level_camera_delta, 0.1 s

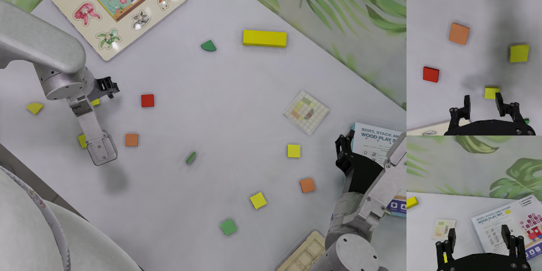R 273 811 160, 38 57 72, 87 3 -49, 71. L -208 959 295, 4 99 12, -92 8 -38, 40. Camera 1004, 0 98 22, 100 0 0

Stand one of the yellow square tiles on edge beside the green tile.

L494505497504502504499
